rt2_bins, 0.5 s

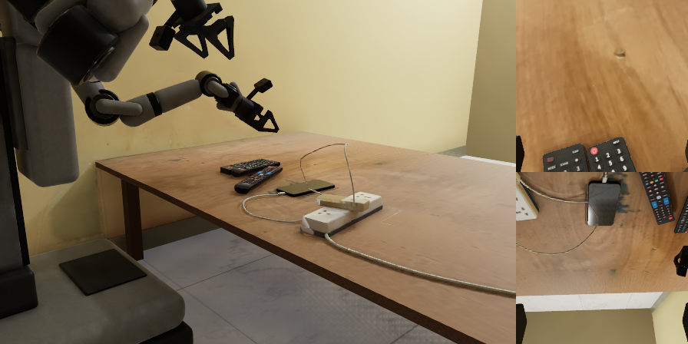R 274 -244 354, 56 3 -83, -2 100 3, 89. L 625 -3 145, 83 -9 -54, -20 -97 -15, 89. Camera -258 -1025 341, 62 75 -25, 77 -64 0

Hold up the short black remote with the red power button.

0 128 128 128 128 128 128 3 107 133 74 108 168 174 2
